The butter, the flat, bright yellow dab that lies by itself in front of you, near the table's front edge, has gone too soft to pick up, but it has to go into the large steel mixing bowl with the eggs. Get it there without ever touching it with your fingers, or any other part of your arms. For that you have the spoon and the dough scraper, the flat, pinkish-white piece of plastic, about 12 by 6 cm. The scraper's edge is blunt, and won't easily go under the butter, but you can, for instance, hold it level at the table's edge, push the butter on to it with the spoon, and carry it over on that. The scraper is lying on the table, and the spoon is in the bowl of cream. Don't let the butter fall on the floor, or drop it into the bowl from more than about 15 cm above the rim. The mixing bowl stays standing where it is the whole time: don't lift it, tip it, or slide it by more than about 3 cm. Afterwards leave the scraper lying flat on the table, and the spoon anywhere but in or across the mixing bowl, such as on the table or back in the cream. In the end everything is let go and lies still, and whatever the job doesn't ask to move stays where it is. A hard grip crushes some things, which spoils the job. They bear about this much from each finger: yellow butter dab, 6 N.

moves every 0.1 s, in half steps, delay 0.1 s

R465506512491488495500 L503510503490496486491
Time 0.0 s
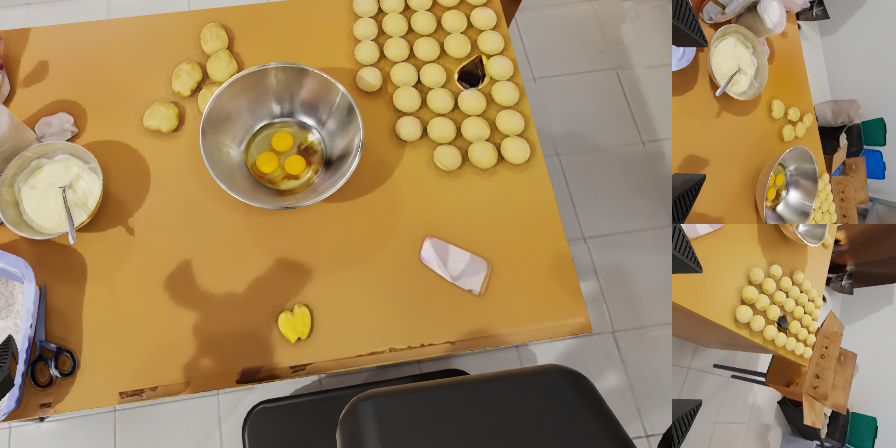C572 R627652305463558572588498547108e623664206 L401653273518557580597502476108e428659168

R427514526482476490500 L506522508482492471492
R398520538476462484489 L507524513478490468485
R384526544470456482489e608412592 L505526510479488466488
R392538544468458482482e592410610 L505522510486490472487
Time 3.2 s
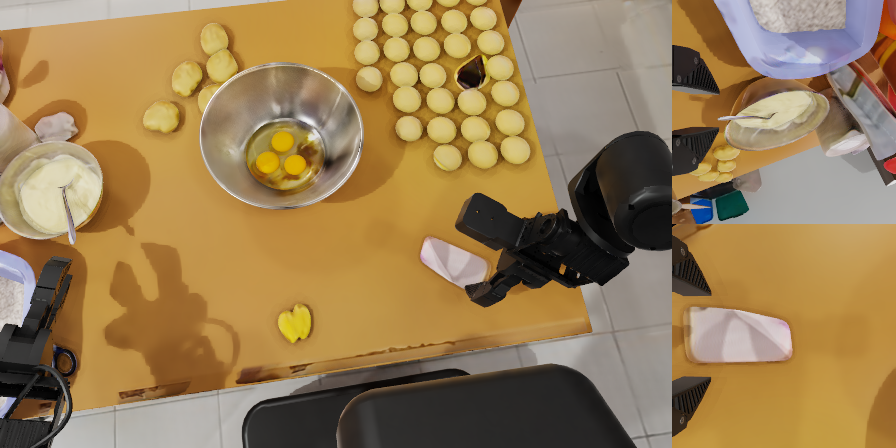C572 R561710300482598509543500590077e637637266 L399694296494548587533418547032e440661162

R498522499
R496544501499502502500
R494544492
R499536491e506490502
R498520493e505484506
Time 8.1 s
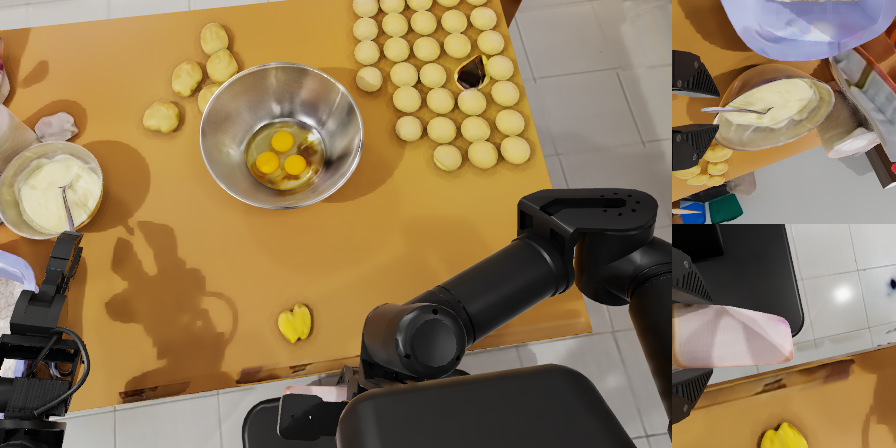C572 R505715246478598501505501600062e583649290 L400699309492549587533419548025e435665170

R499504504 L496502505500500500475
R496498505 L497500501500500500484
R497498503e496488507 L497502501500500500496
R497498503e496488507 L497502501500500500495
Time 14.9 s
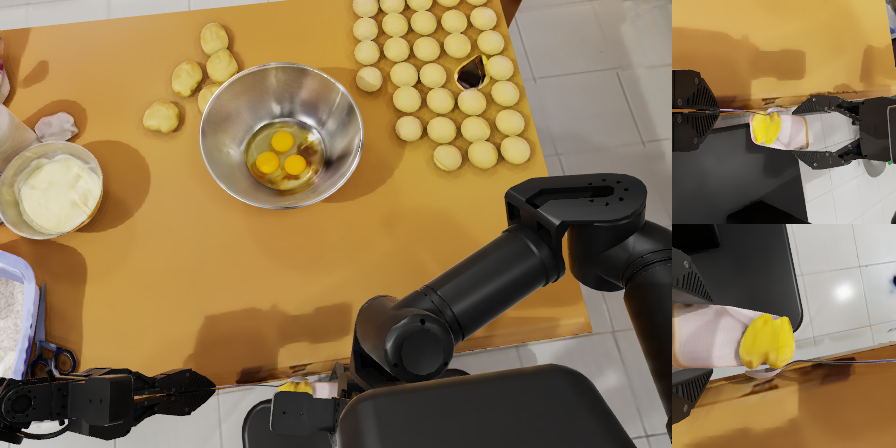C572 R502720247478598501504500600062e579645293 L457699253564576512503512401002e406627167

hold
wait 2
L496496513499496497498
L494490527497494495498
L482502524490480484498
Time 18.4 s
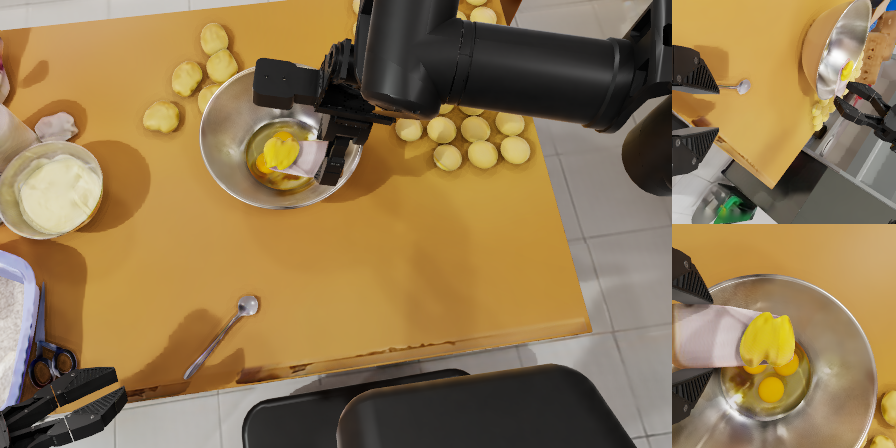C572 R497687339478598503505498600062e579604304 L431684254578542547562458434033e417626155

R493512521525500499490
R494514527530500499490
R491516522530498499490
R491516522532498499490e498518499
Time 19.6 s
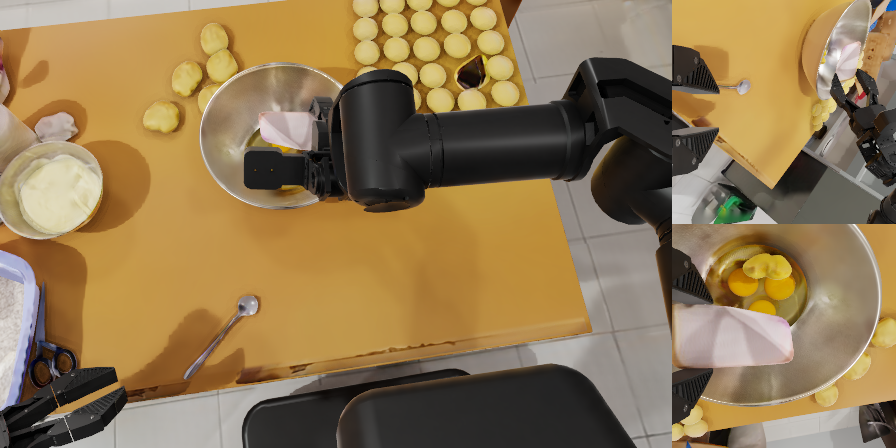C572 R494691352481577561504439579062e578618303 L431684254578542547562458434033e417626155

hold
hold
hold
hold
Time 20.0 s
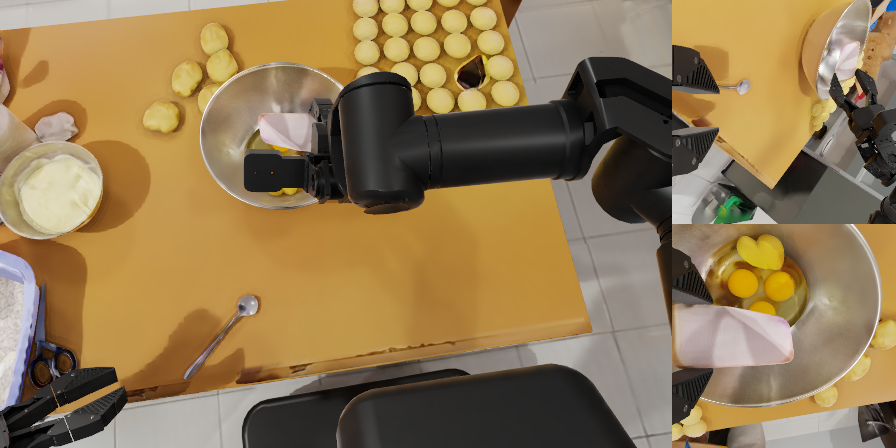C572 R494691352481577561504438579062e578617303 L431684254578542547562458434033e417626155

hold
R509482497484500499490
R519464493468500501490
R534448483465504504490
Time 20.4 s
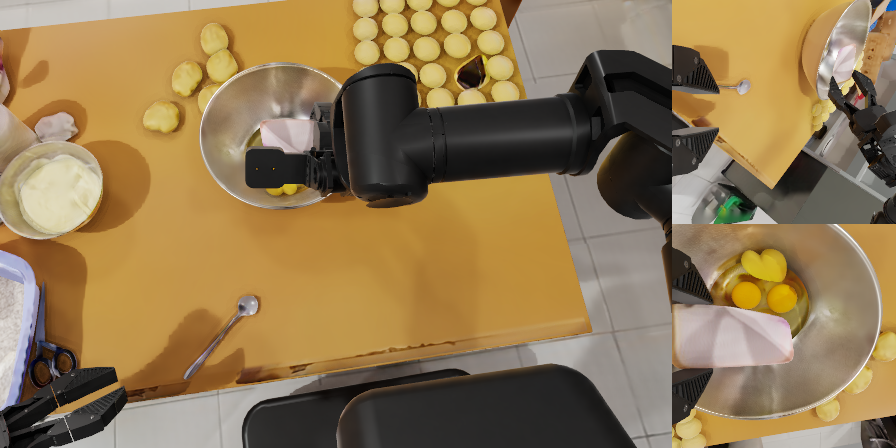C572 R495691350481583553503446584062e579614303 L431684254578542547562458434033e417626155

R545456457461504503490
R551472430464502501490e553458498
R555482419470502503490e559470493
R558498409472502502490
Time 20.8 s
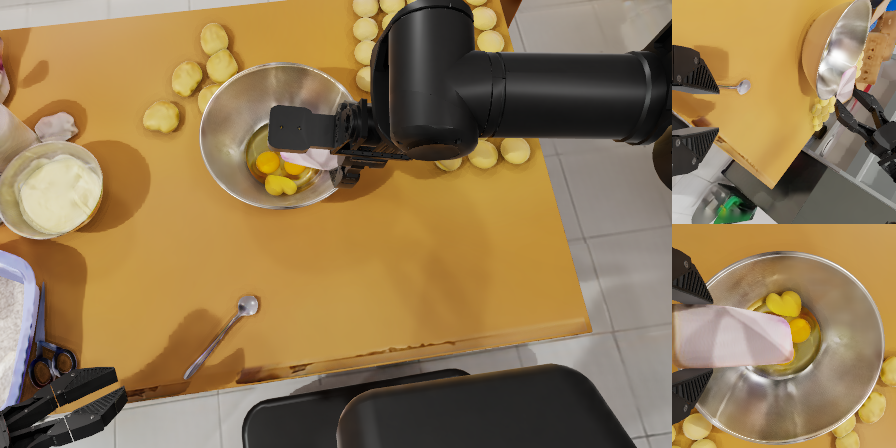C572 R505684338480594529505472596062e589604303 L431684254578542547562458434033e417626155

R557506403474504502490
R552520401479502502490
R551534403480502502490
R545554409482502503490e551520484
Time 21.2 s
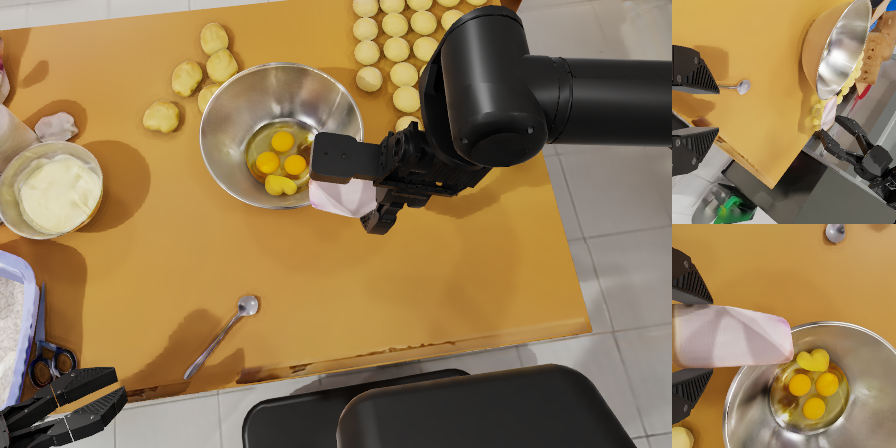C572 R516686318479597513508488599062e601605301 L431684254578542547562458434033e417626155

R541568421483502501490e545526483
R537586436486502498490
R526598451490502499490
R518602462494502498490
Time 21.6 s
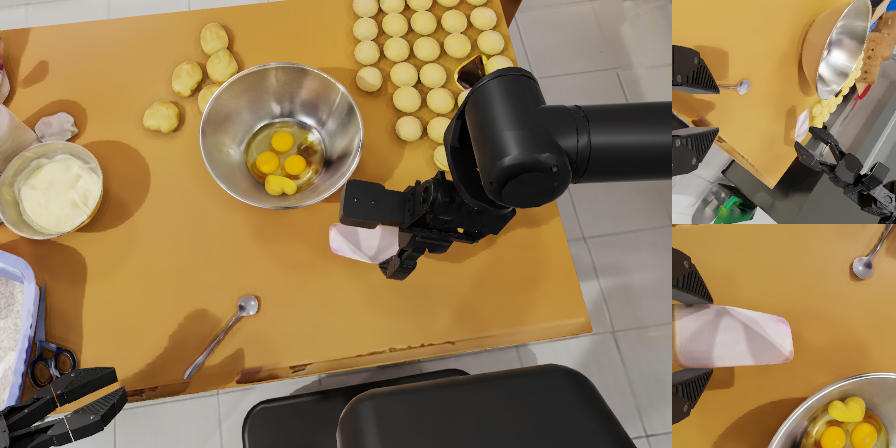C572 R523700305478597505510497599062e609612298 L431684254578542547562458434033e417626155

R512598468
R507568479
R505542485
R499518496
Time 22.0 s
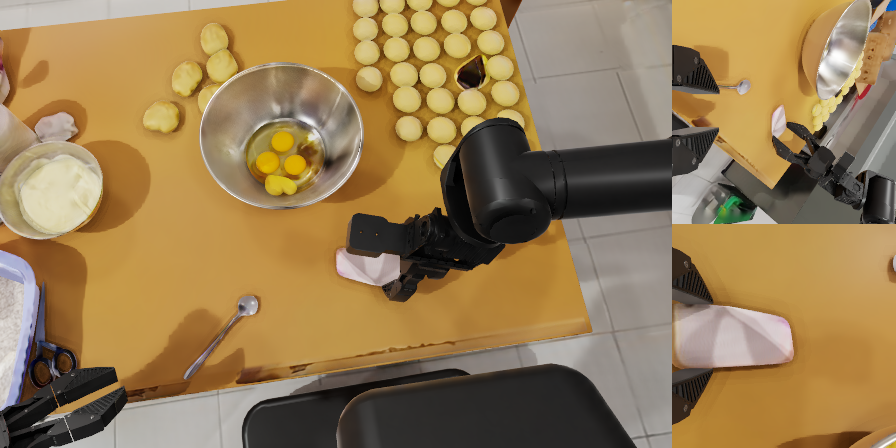C572 R525716301478598504510498599062e610621296 L431684254578542547562458434033e417626155

R500510494e501514496
R499504497e501512496
R499504497
hold
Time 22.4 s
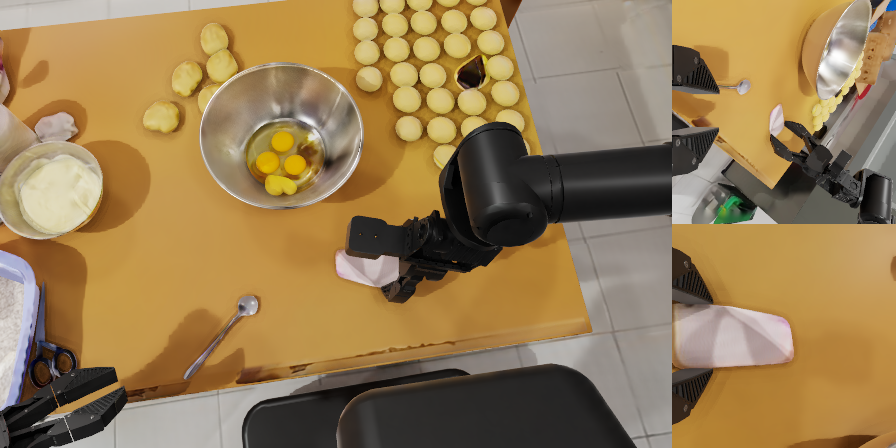C572 R525718301478598504510499599062e610623296 L431684254578542547562458434033e417626155

hold
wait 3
R501500498498500499515
R501498498497500501515
R500492500499500502518
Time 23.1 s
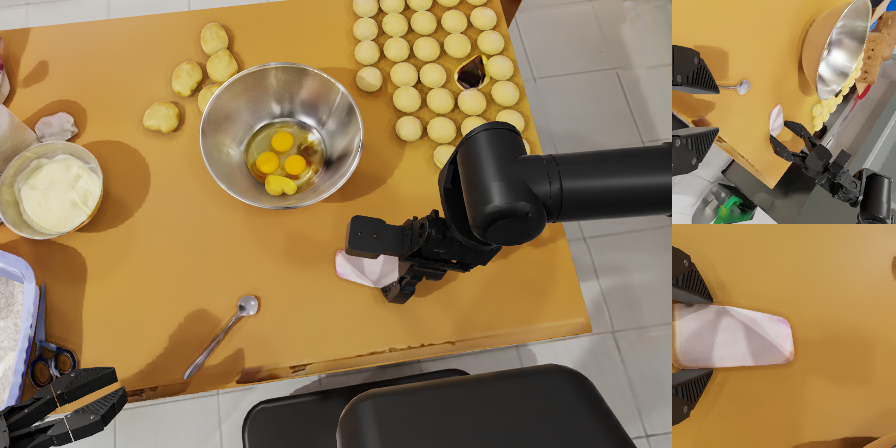C572 R525718300478598502510500599067e610623296 L431684254578542547562458434033e417626155

R499486502500500500511
R508454500500500500506
R516424503
R518400510
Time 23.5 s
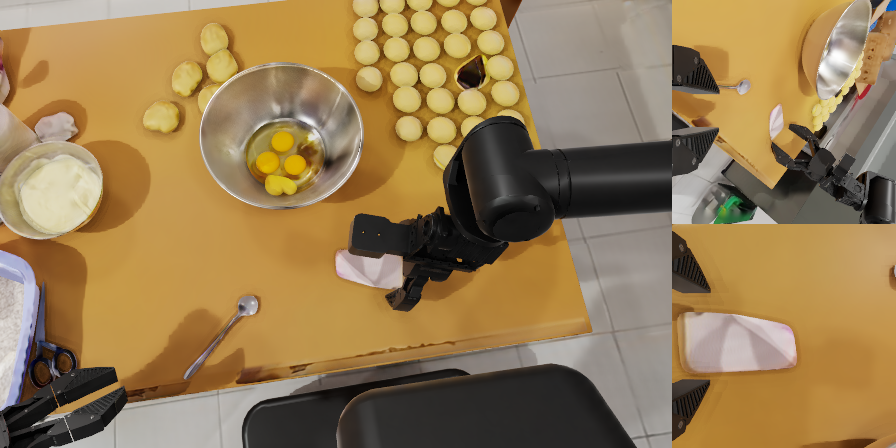C572 R527711299479598501510501599081e612619295 L431684254578542547562458434033e417626155

R519392508
R513412512
R509438511
R505468506
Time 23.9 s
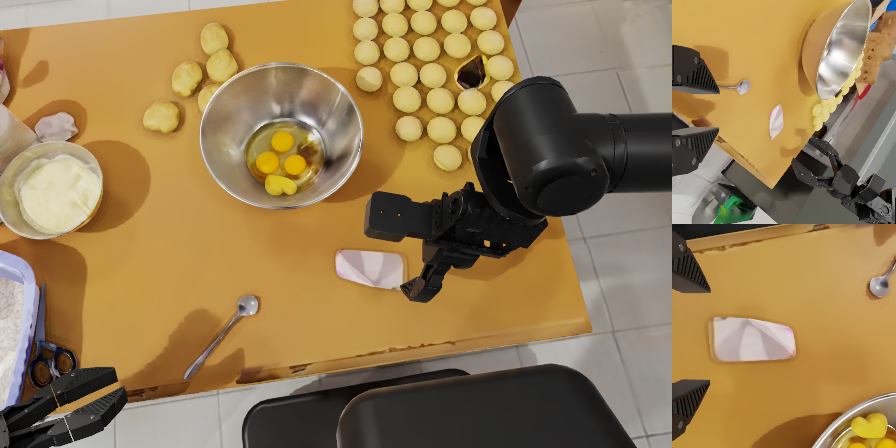C572 R530695299478598501510501599081e616611295 L431684254578542547562458434033e417626155

R500486506
R499496502
R499496502
R499496502
R499496502
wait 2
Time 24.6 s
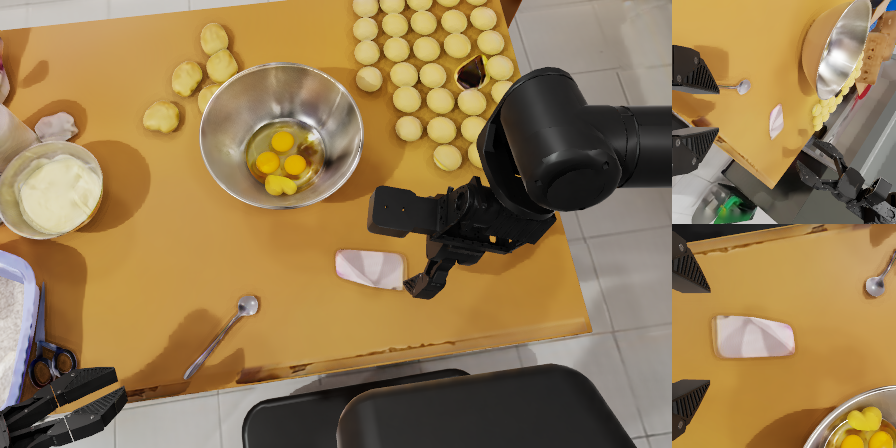C572 R531693300478598502510500599081e617609295 L431684254578542547562458434033e417626155

hold
hold
hold
hold
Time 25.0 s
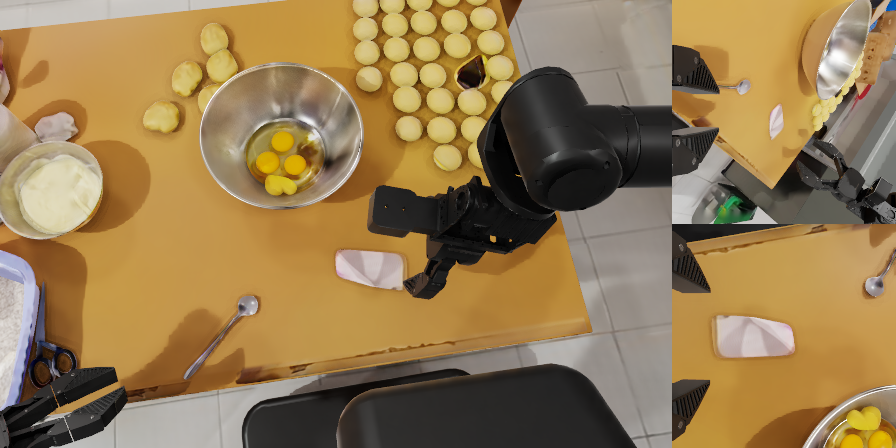C572 R531692300478598502510500599081e617609295 L431684254578542547562458434033e417626155

hold
hold
hold
hold
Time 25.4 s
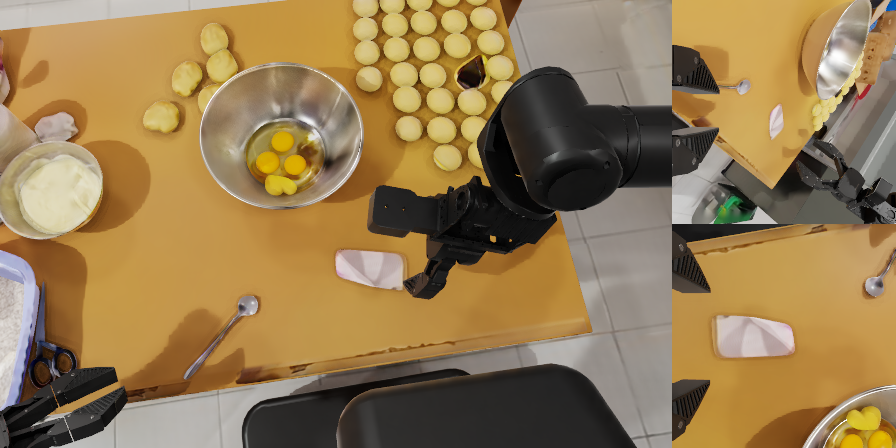C572 R531692300478598502510500599081e617609295 L431684254578542547562458434033e417626155

hold
hold
hold
hold
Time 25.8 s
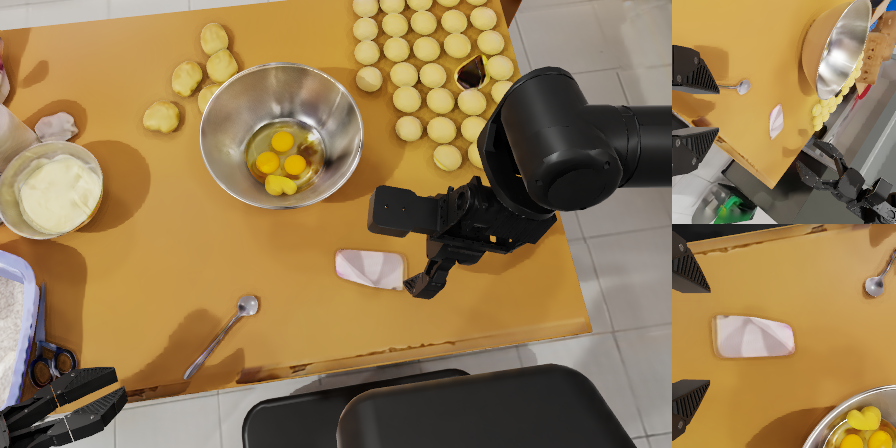C572 R531692300478598502510500599081e617609295 L431684254578542547562458434033e417626155

done
